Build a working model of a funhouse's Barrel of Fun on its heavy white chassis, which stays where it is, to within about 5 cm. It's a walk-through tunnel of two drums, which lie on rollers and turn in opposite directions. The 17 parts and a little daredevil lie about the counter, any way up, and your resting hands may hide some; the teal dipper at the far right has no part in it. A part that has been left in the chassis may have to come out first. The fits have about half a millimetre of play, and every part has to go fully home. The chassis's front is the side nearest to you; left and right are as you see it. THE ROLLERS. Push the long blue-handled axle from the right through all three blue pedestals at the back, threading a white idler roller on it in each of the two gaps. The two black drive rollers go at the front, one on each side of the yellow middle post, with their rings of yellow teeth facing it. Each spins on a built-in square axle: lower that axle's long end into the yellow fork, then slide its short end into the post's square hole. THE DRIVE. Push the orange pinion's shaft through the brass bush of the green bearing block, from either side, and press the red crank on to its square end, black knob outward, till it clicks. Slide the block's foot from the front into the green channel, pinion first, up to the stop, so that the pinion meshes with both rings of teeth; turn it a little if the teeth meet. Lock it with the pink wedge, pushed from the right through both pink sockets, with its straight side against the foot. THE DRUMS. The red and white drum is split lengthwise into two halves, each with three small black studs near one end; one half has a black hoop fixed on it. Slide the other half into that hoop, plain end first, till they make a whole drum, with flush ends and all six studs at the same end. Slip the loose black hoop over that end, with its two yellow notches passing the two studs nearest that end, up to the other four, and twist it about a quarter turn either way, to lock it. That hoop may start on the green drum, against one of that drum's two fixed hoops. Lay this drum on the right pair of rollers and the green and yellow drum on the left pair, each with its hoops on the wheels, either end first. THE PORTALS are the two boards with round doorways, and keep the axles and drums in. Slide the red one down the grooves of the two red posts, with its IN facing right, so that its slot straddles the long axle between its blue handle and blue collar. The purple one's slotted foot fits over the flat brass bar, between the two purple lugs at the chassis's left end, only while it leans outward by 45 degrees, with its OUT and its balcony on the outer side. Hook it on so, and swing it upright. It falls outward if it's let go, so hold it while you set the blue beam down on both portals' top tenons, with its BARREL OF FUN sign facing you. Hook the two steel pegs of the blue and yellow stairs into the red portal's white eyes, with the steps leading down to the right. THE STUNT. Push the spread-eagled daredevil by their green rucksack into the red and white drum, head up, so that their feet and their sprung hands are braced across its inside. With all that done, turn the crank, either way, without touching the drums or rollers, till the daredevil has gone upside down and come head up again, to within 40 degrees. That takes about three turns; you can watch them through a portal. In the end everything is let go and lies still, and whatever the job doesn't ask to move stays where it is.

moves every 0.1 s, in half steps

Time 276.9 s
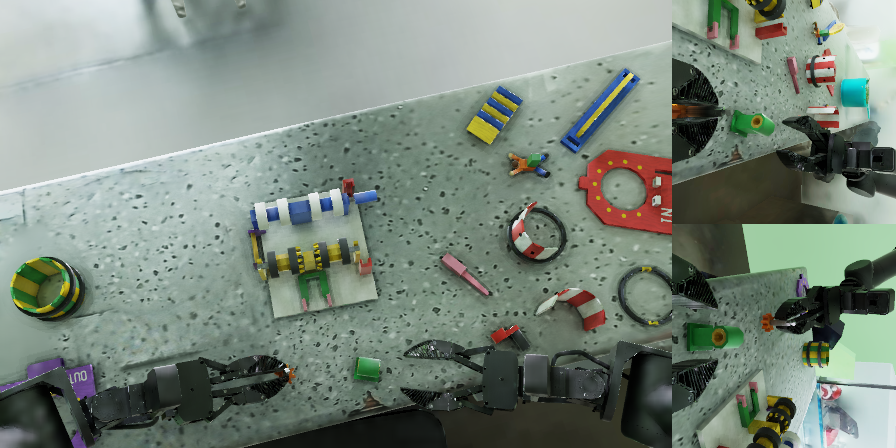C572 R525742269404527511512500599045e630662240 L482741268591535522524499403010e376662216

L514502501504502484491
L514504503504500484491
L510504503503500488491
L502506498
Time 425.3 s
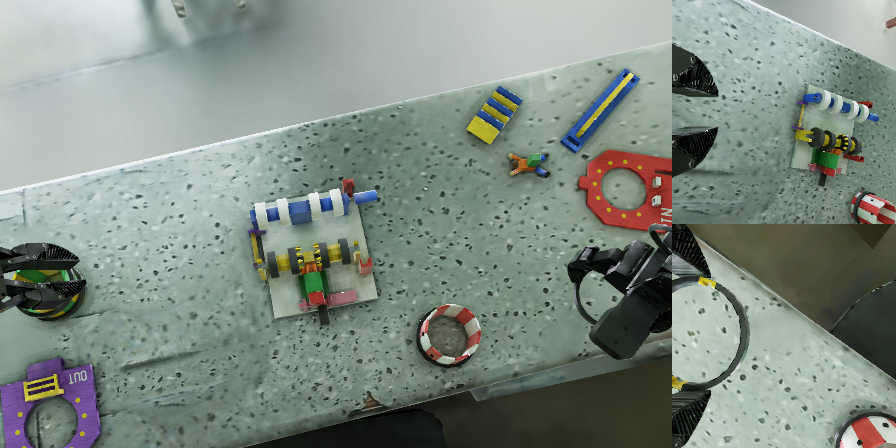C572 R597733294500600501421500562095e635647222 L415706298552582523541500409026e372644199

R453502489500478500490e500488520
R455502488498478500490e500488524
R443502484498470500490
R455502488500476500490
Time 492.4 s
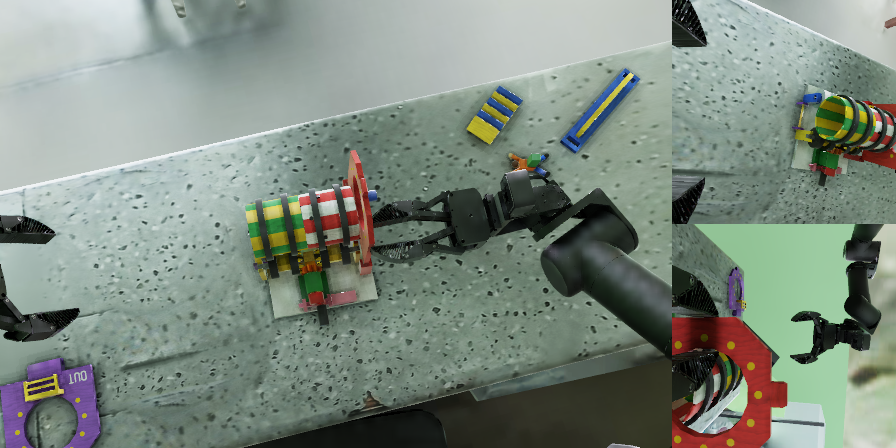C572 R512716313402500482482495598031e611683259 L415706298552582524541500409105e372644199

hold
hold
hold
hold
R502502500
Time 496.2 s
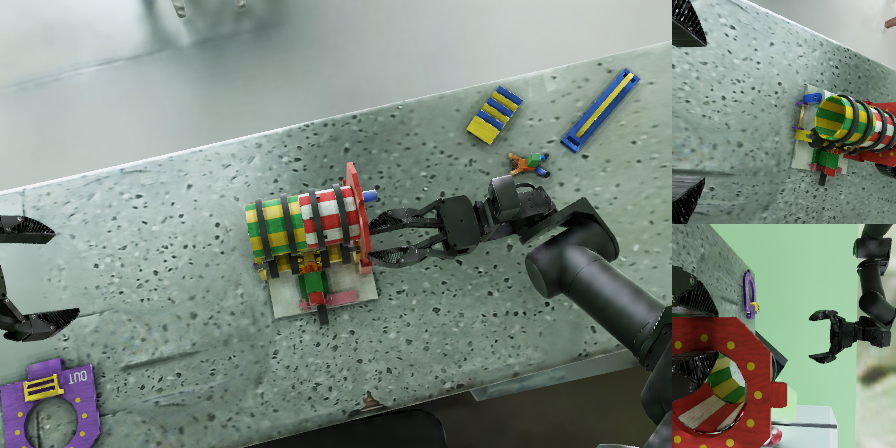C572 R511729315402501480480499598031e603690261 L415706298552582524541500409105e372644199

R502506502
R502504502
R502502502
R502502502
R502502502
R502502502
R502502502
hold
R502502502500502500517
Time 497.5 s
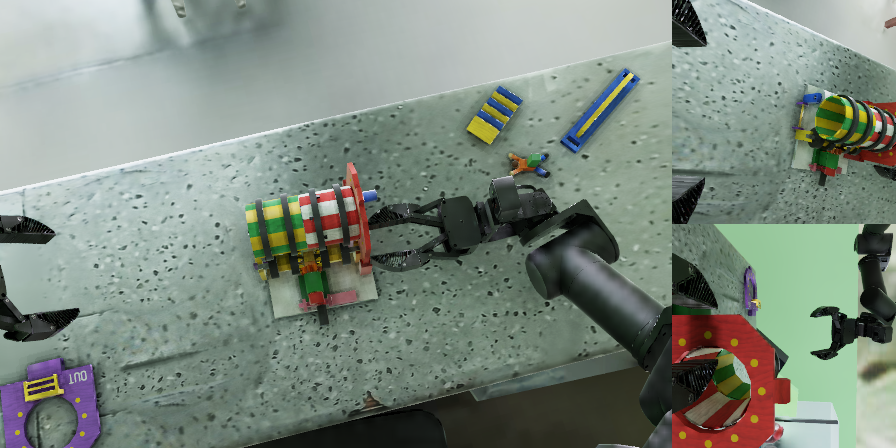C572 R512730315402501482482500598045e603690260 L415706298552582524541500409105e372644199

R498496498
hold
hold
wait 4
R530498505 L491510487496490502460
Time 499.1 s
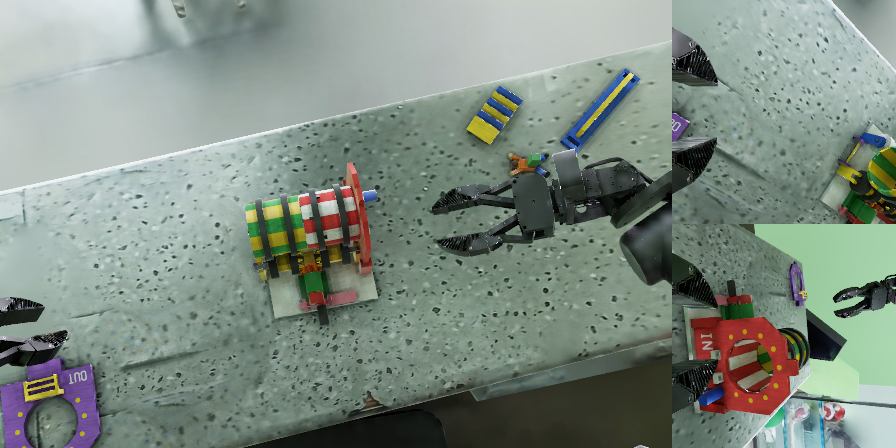C572 R538722319407535491491504600045e624665253 L402718281534590527576491436046e374650187

R556462507503508464500 L472530457487468507500
R555460509503510464500 L470530457487468507500
R555458511503510464500 L470530455485468507500
R557460512503508464500 L470530455485468507500
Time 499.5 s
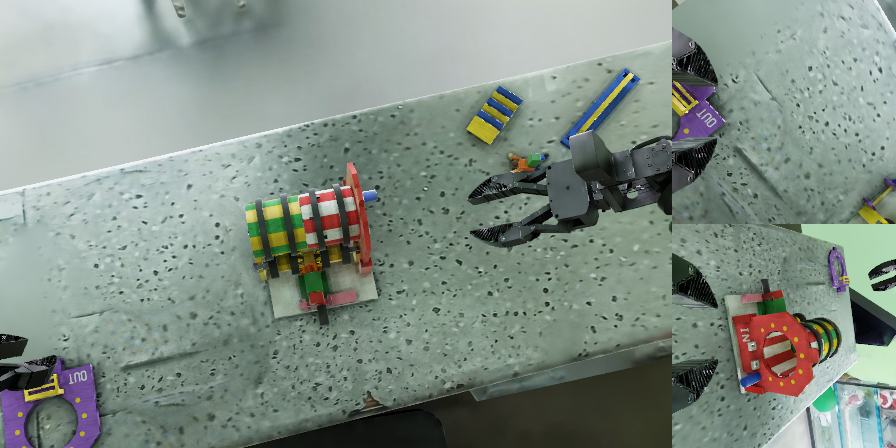C572 R551715321419559497499504600045e630651246 L396725272522594525590490457046e375652184

R555458511505508464500 L468530457487468507500
R555458511505510464500 L468532457487468505500e501494488
R555458511503510464500 L468532457485466505500e501488490
R555458511503510464500 L464534454485466507500
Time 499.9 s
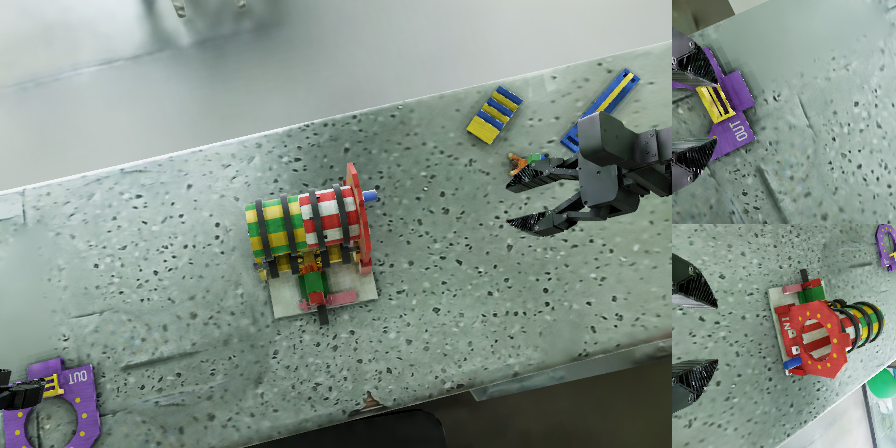C572 R563709323439579504507501600045e632643242 L390731264512597520598491481046e375652182

R529472509504506480500 L466534455485468507500
R504486504 L469536451485466505500
L470532455485468505500
L474528461487474505500e501482492
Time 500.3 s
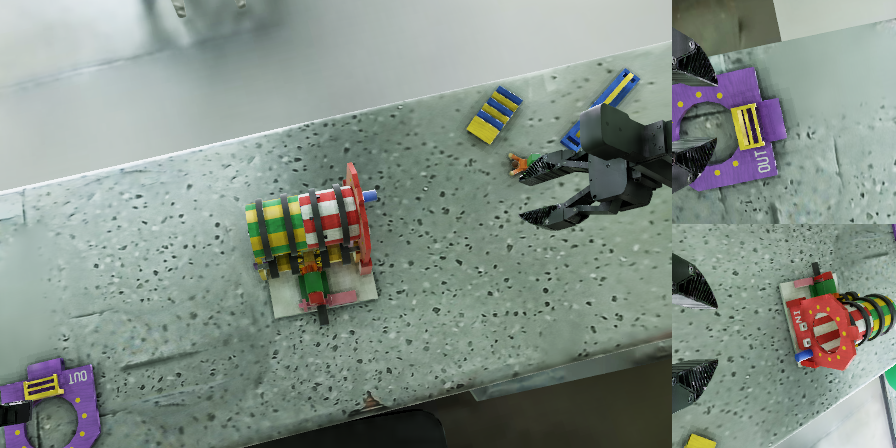C572 R565706324443582506509499600045e632642241 L383737255504599513600495505046e376652180

L481524470490480503500e501480494
L488514481494490501500
L489510485496490502500
L489510487496488504500
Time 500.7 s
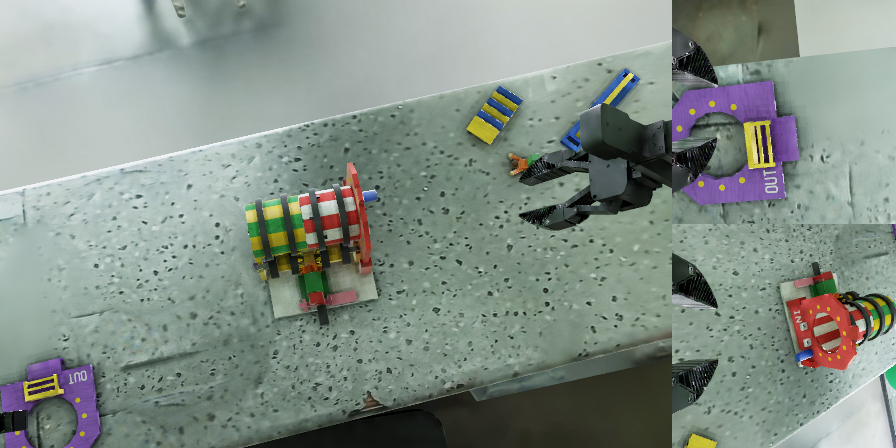C572 R566706324443582506509499600045e632642241 L381740251502600509599497514046e376650179

L489510485496490502500
L491510487496492502500
L491510487496492502500
L493510487496492500500
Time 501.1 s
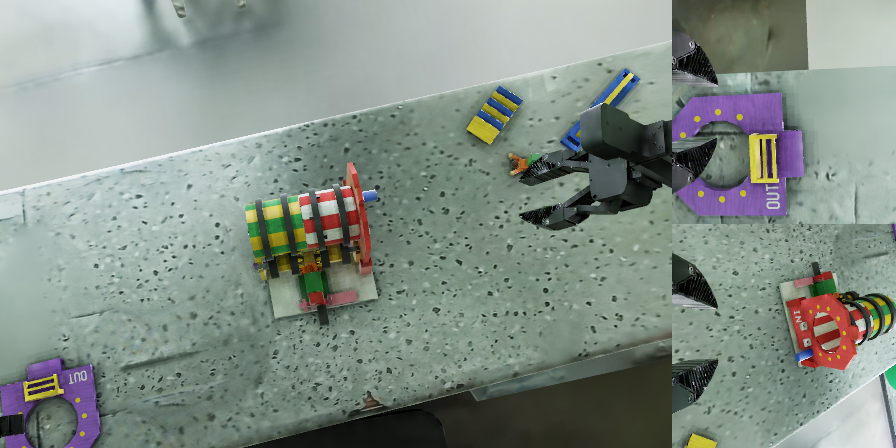C572 R566706324443582506509499600045e632642241 L379742249500600506598499520046e376649178

L493510487496492502500
L495508489496492502500e500488500
L499506494e500488500
hold
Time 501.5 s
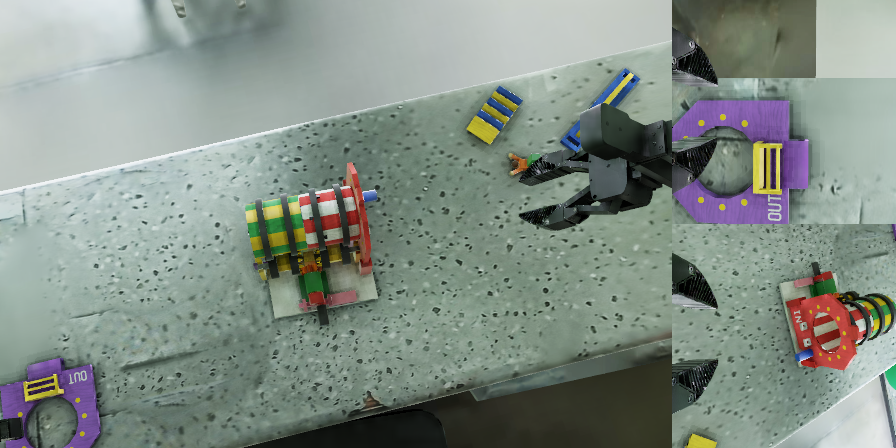C572 R566706324443582506509499600045e632642241 L378743247499600504597500524046e376648178

hold
hold
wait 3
L502518500
L502534500
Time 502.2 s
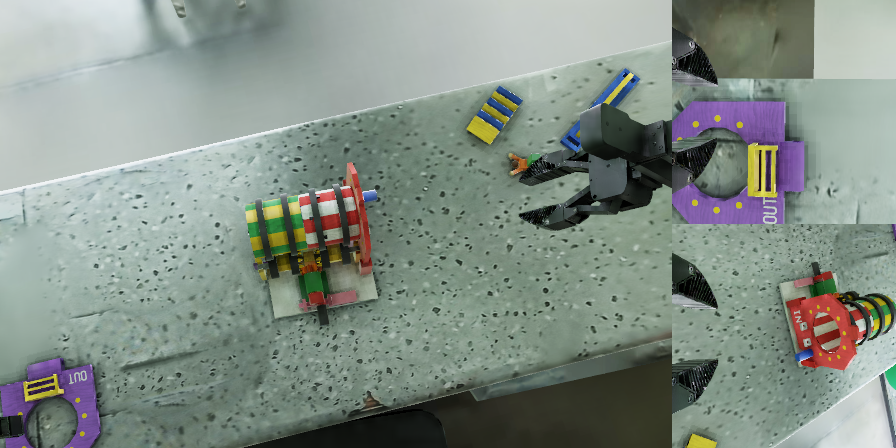C572 R566706324443582506509499600045e632642241 L377745248499600505597500525046e376648179

L506538497
L506532497
L504524496
L502518496
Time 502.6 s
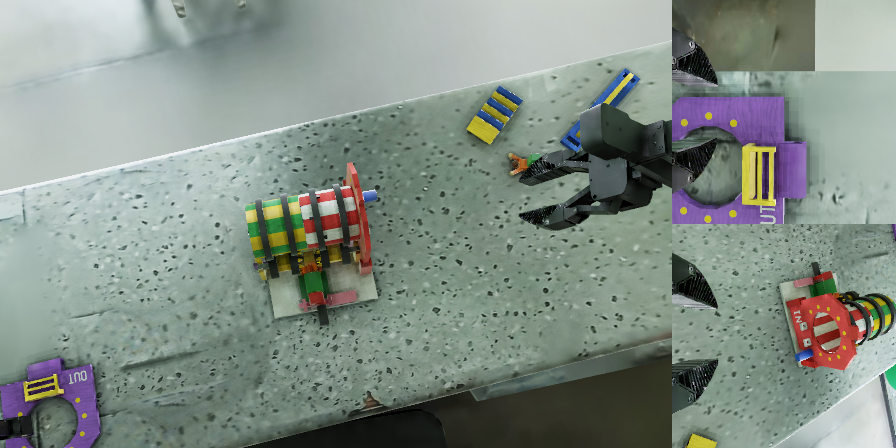C572 R566706324443582506509499600045e632642241 L378751248499600505597500524046e375649181

L502516496
L502518496
L502518496
L502516496
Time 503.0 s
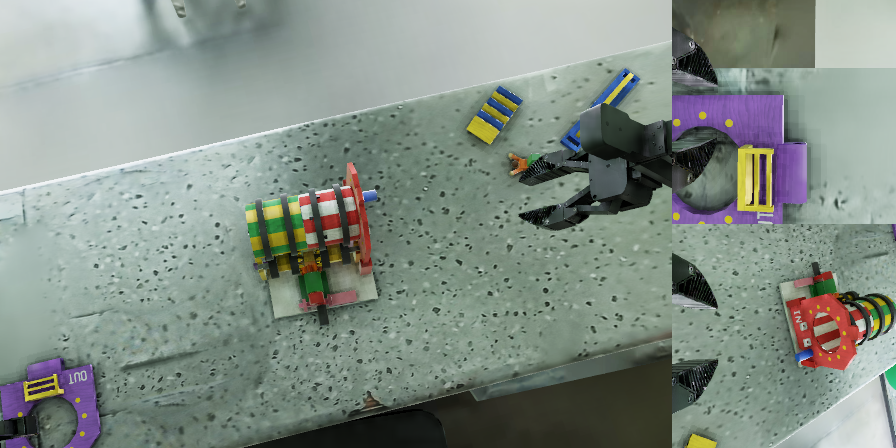C572 R566706324443582506509499600045e632642241 L378754248499600505597500524046e375649182

L500512496
L500508496
L502504498
hold
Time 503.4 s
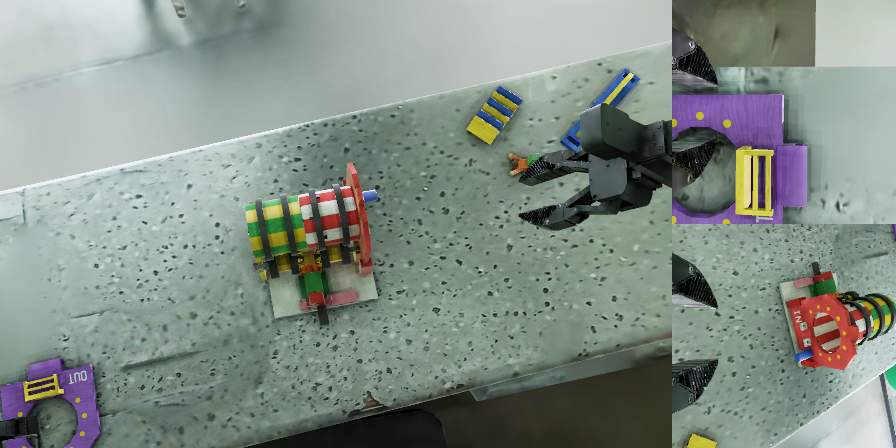C572 R566706324443582506509499600045e632642241 L378755248499600504597500524046e375649182

hold
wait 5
L500500500500500500460
L500500500500500500460
L500500500500500500464
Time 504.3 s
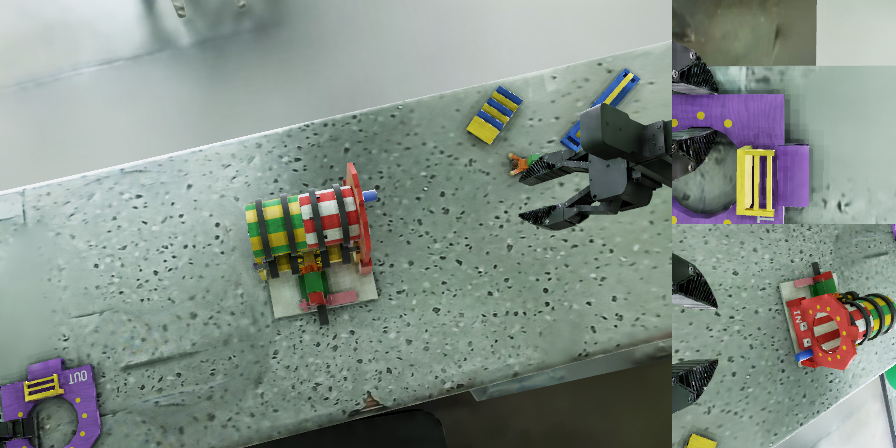C572 R566706324443582506509499600045e632642241 L379755248499600504597500524031e375649182

L500500500500500500470
L500500500500500500470
L500500500500500500470
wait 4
L500474500
L500450500
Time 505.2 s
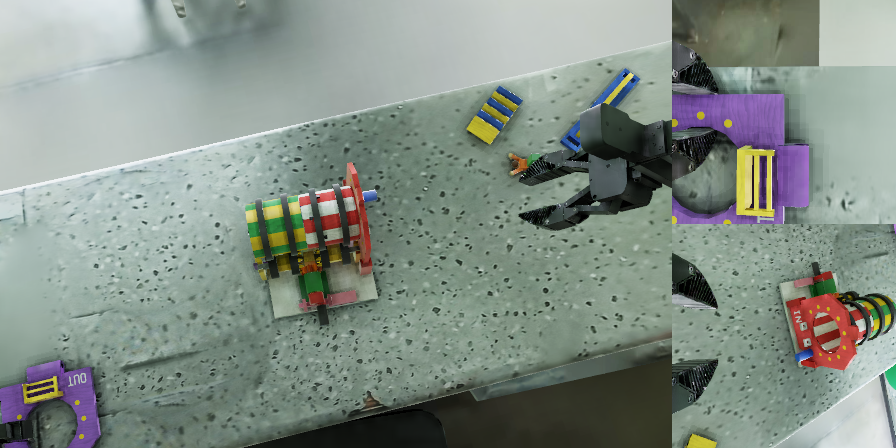C572 R566706324443582506509499600045e632642241 L379752247499600503597500524031e375649181

L497436506
L497436506
L497462506
L497486506
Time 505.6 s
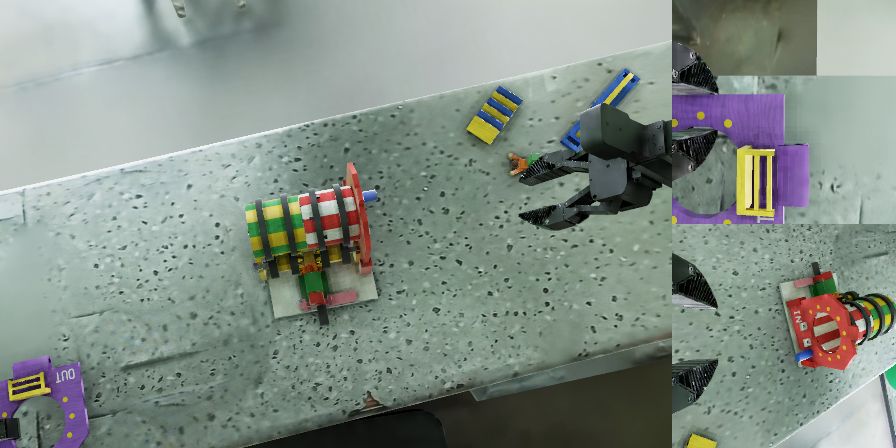C572 R566706324443582506509499600045e632642241 L379743247499600504597500525031e376648179

L500496502
hold
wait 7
R486492497510496503500 L525490514501502490490
R473482493520494506500 L549478529504502482490
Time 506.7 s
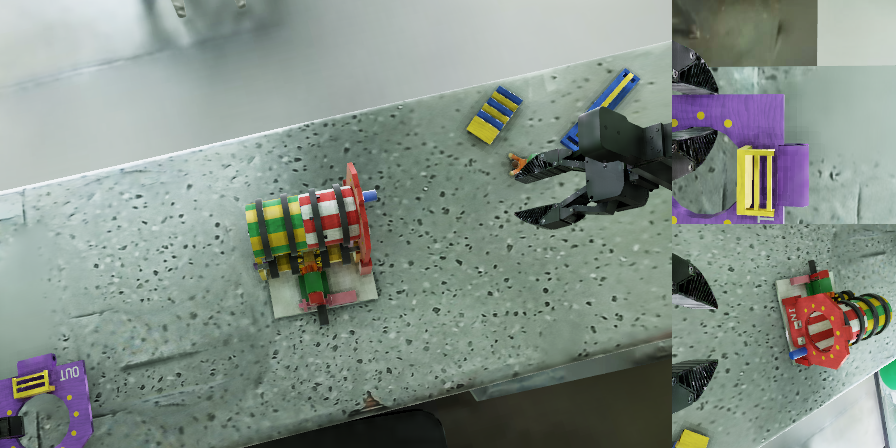C572 R563704324441580509508494600045e632641240 L382741249504600504597495524031e375648180

R471480487521494508500 L554472539504502480490
R471484487521494508500 L553474537504502480490
R471484487522494506500 L553474537504500480490
R469484485522494506500 L555474535504500480490
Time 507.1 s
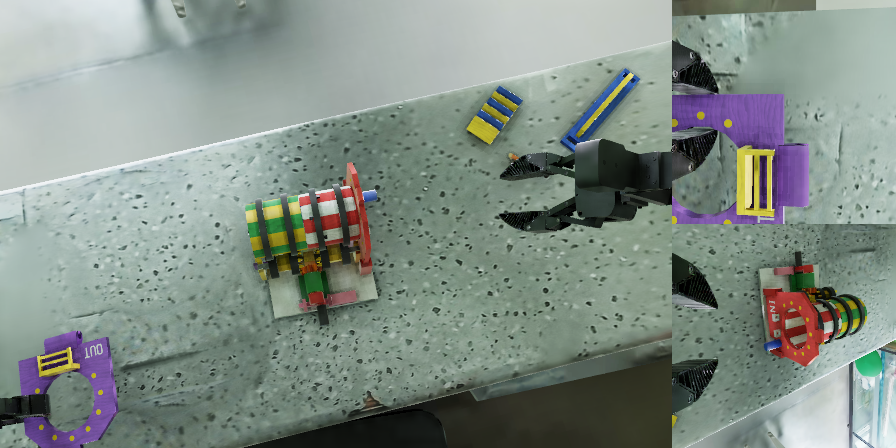C572 R556700323436574520504477597045e634636234 L394736256519598507595480523031e374647185

R469482487521494508500 L555474537504502480490
R469484487521494508500 L555472537504502480490
R471484487522494506500 L553472537504500480490
R469484485522492506500 L555474537506500480490
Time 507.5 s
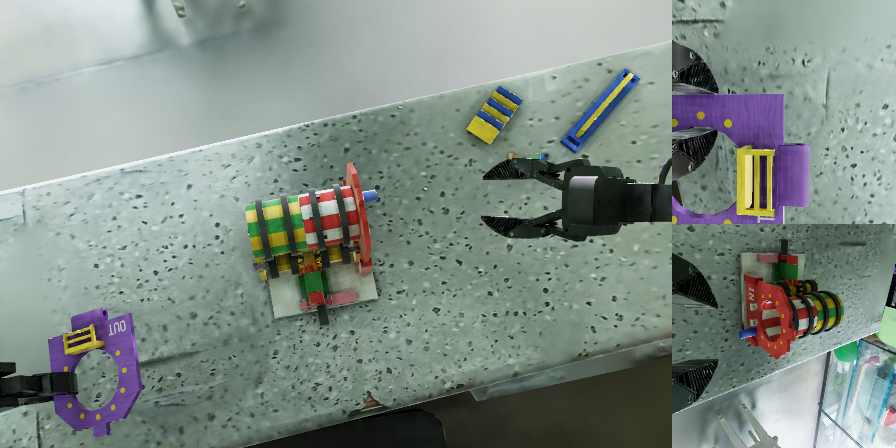C572 R549695321431566529502461592045e634633229 L406730264534594510591465521031e373647190

R469482487523492508500 L555474537506502480490
R469482489521494508500 L557474538504502480490
R469484489521494508500 L557474538504500480490
R467480489523494508500 L555476535504500480490
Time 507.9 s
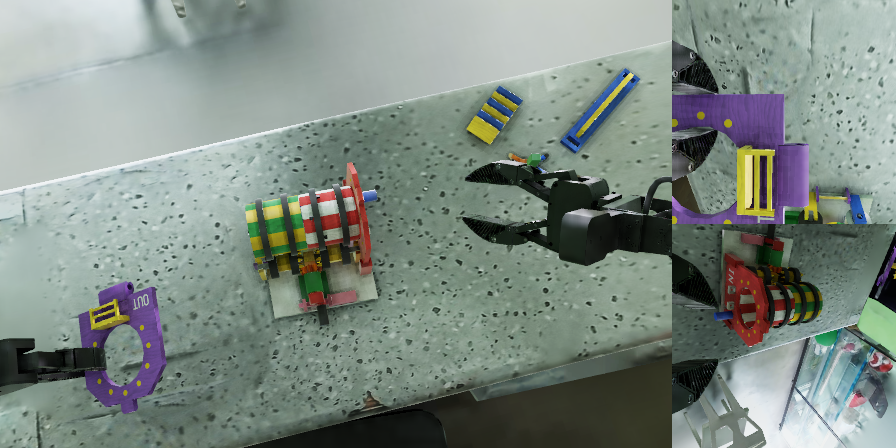C572 R542691319425555537501445584045e634632227 L418724271547587513585451519031e373646195

R469482487522494506500 L555476533502502480490
R469482487522494506500 L555476535502502480490
R469480489521494508500 L557476536504502480490
R469480489521494508500 L555476533504500480490
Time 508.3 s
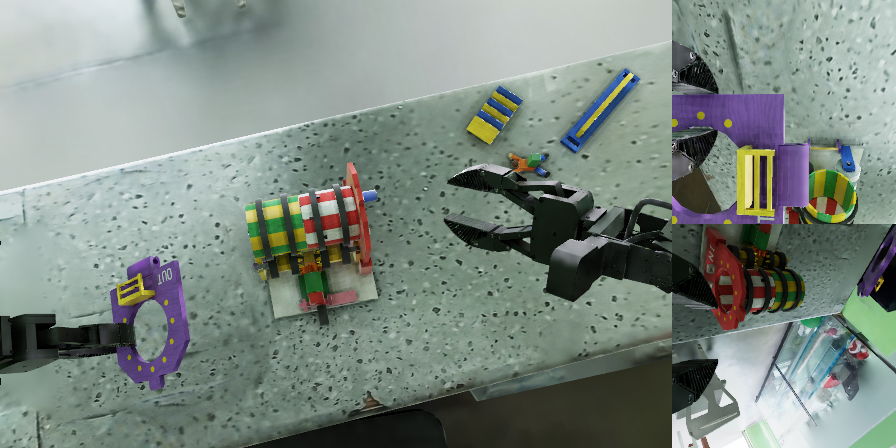C572 R535687318421545542501432573045e634632226 L430718279560579514577438516031e372646202

R467480489523494508500 L557476534502500480490
R465480487523492508500 L557478534502502480490
R465482487521492508500 L557478534502502480490
R467480489521494508500 L555478533502500480490
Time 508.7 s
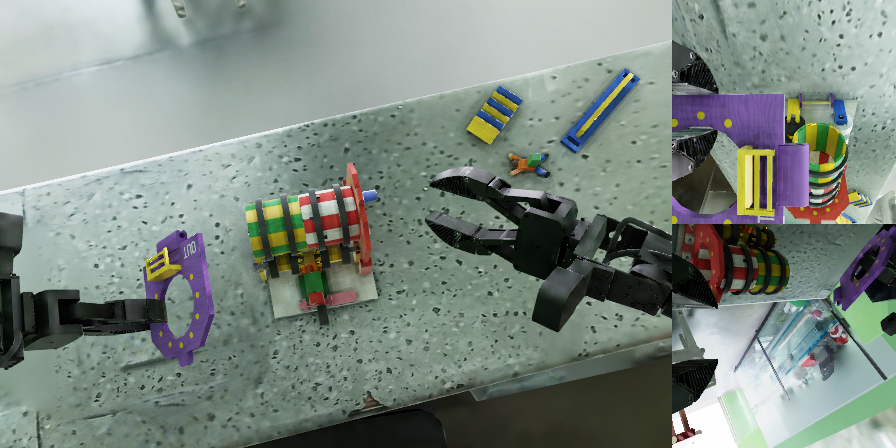C572 R529682316417532545502420560045e634633227 L443712286571568516567427514031e373646209

R465480489521492508500 L555476533504500478490e505514533
R465480489521492508500 L555476533504502480490e505518533
R465480489523494508500 L557476536502502480490
R465480487523494508500 L559474536502502478490
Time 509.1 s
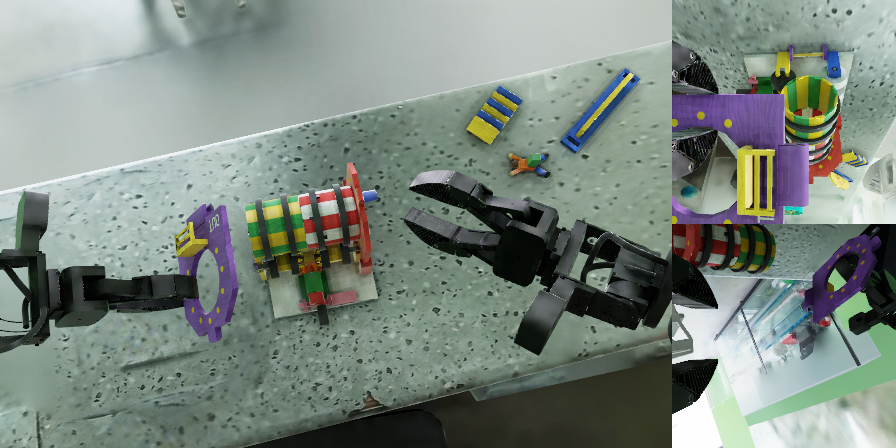C572 R521677314413519546505411545045e634636230 L454706293581556516555417511031e374648216

R465482489521492508500 L557476536504500478490
R467482491521492508500 L557476536504500480490
R467480491521494508500 L557476534504502480490
R469482491521494508500 L557474536504502478490
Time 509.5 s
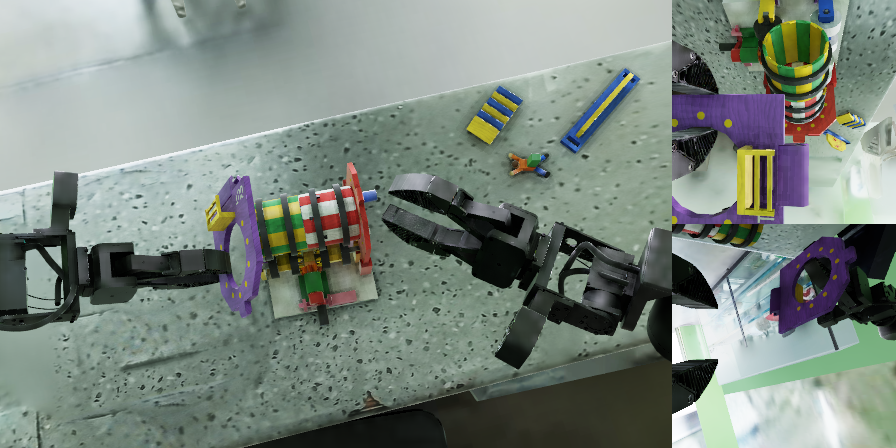C572 R514673312410506544508405530045e634640234 L466700300589542517542409508031e376650224

R465482489521494508500 L555476535504500480490
R467484491521494508500 L557476536504500480490
R469484489519494508500 L553476533502502480490
R480492494512496505500 L534486521501502488490
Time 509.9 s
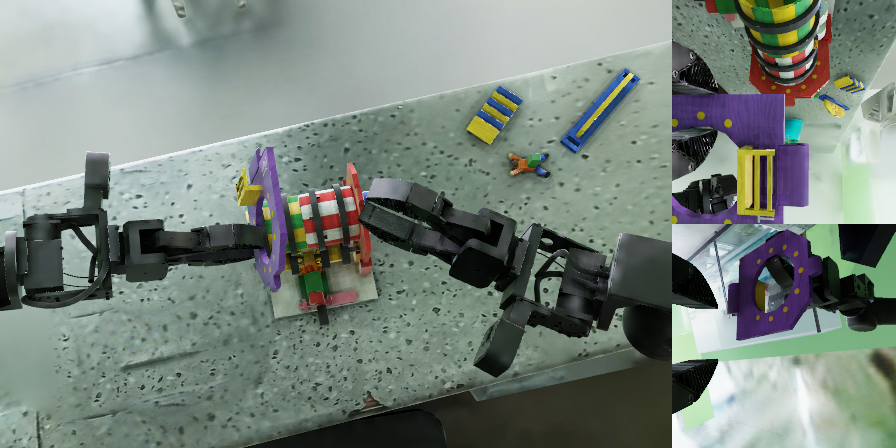C572 R508668310408494540513402516045e633644239 L477695306594530517529405505031e379653232

R484494494510498503500 L524490518501500492490
R486494497512498503500 L526488521501500490490
R484494494510496505500 L528488519501500490490
R488496497506498503500 L523490514503500492490
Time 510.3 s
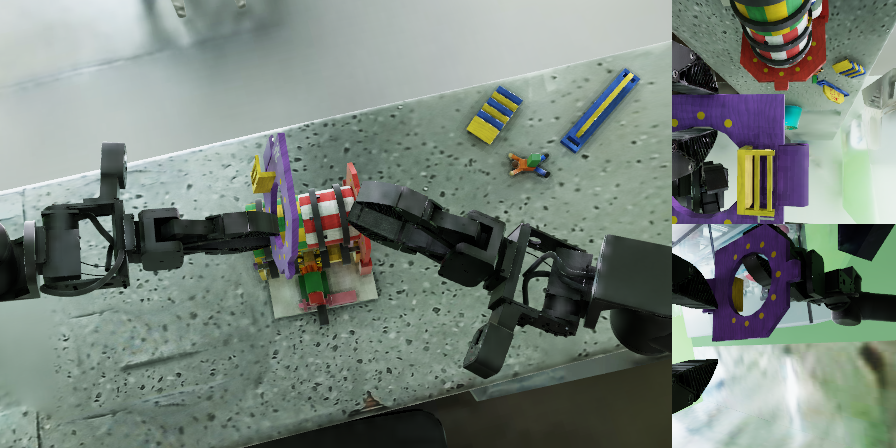C572 R505667309408489537516402508045e632647241 L482693310596524517523403504031e381654236

R492498499506498501500 L517492512503500494490
R492496497506498503500 L513496511501500494490
R494496499 L511496509
R494498499504500500500 L511496509500500496490
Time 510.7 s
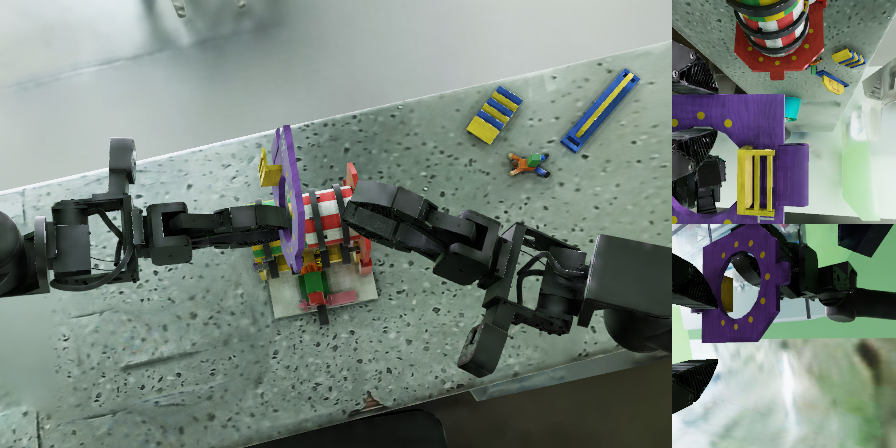C572 R504666309408486536517402505045e631648243 L485691311597520517520402503031e382655238

R492498497506498501500 L513494509
R492498497 L513496509500500496490
L507498507e504512502
L502500504
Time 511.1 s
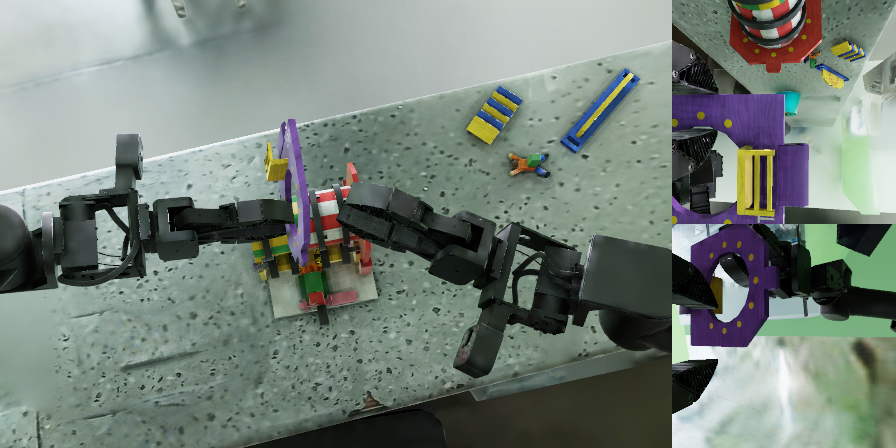C572 R502665308408485535517402503045e631649244 L487690312597518517518402503031e383656239

hold
hold
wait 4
R479498506502500502500
R463496512
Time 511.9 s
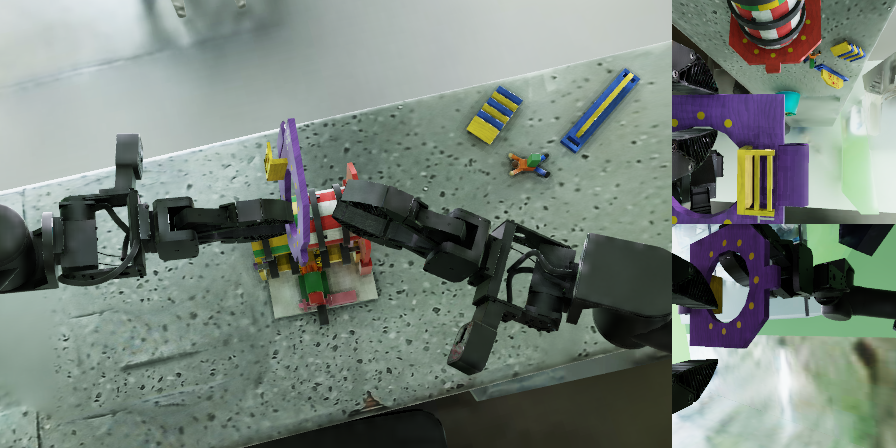C572 R500665310408484535518402503045e630650246 L486690313597518517518402503031e384657239

R461494510
R469494511
R475492510502498500500
R485494505
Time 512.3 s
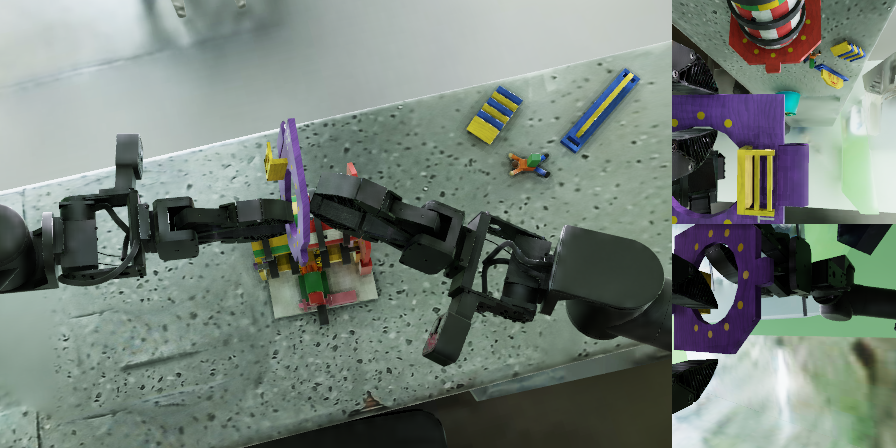C572 R494665312407484534518402503045e627655251 L487690313597518517518402503031e384657239

R487494505
R485496505
R485494505
R487494505
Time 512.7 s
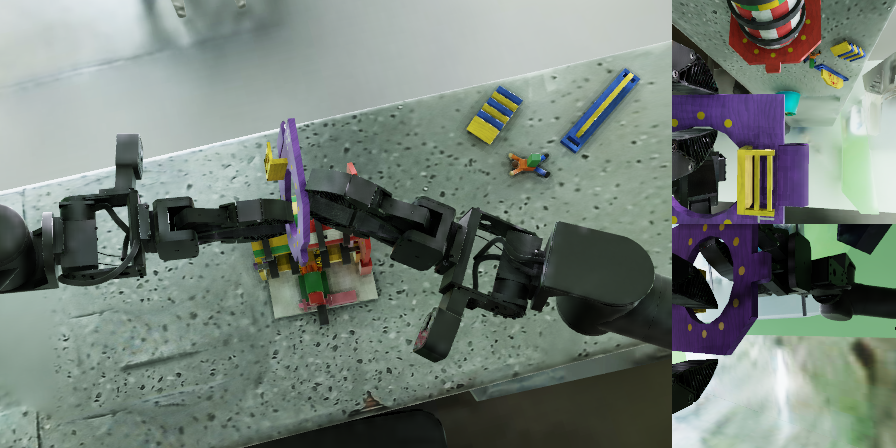C572 R491665312407484534518402502045e626657253 L487690313597518517518402503031e384657239

R487494505
R487496505
R494496503
R498496502
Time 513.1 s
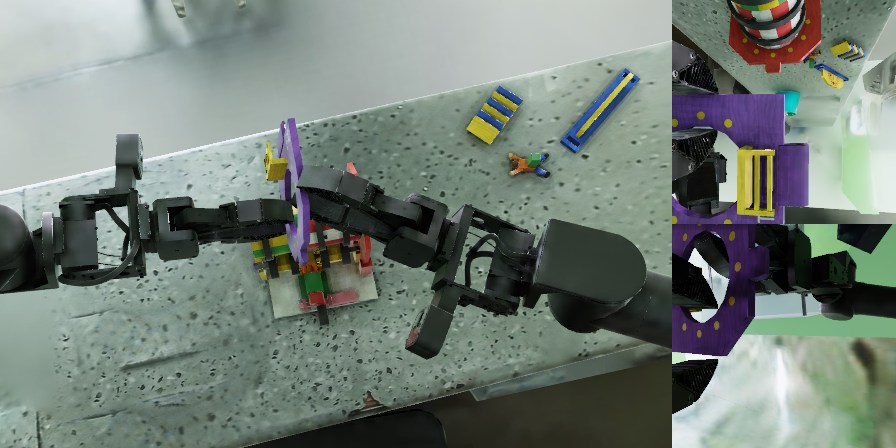C572 R489664313407484534518402502045e625658255 L487690313597518517518402503031e384657239

hold
hold
hold
R500498500500500502460
R500498500500500502460
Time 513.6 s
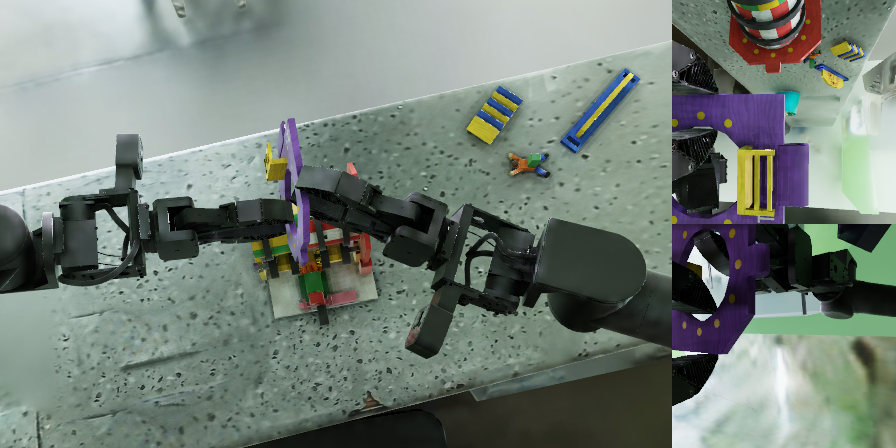C572 R489664313407484534518402502034e625658255 L486690313597518517518402503031e384657239

R500500500500500500465
R500502500498500500469
R500502500498500500469
R500502500500500500469
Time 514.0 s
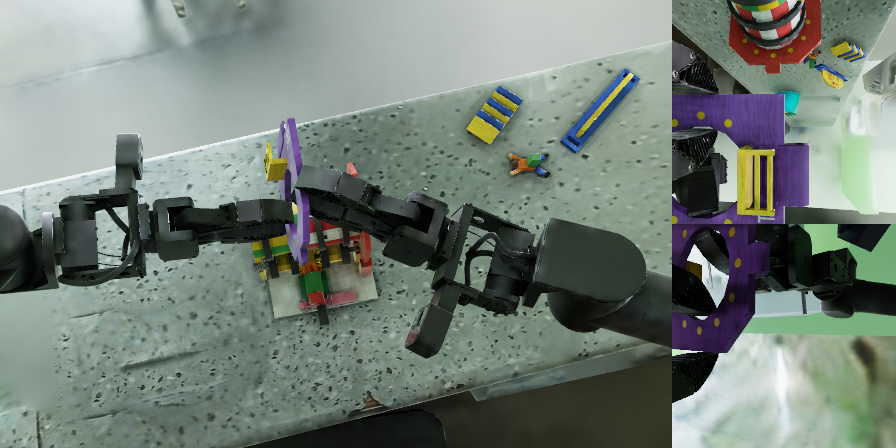C572 R489664313408484534518402502032e625658255 L486691313597518517518402503031e384657239

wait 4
L500500500500500500516
L500500500500500500516
L500500500500500500514
L500500500500500500506
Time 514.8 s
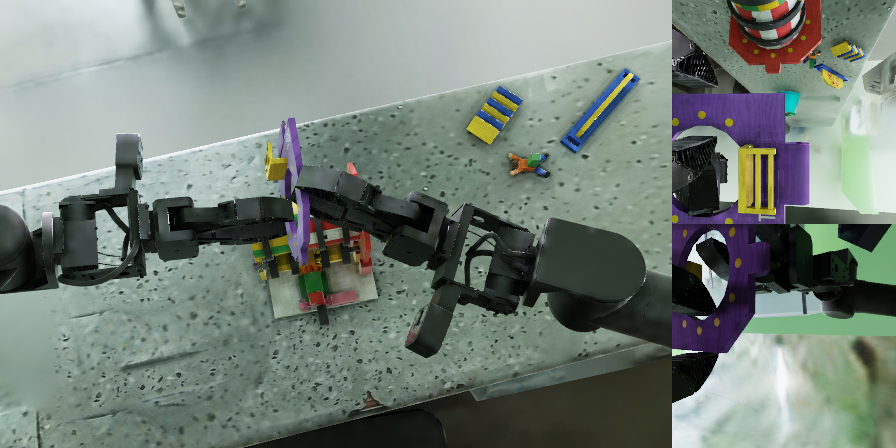C572 R489664313408484534518402502032e625658255 L486691313597518517518402503044e383657239

hold
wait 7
L482498496
L469494493
L464496499
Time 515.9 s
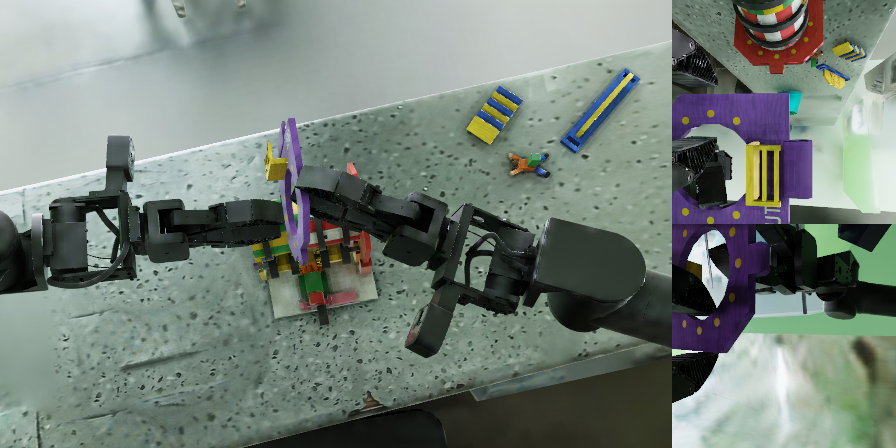C572 R489664313408484534518402502032e625658255 L483690311597518516517402503045e383656238

L470496499
L476498500
L480498500
L482498500
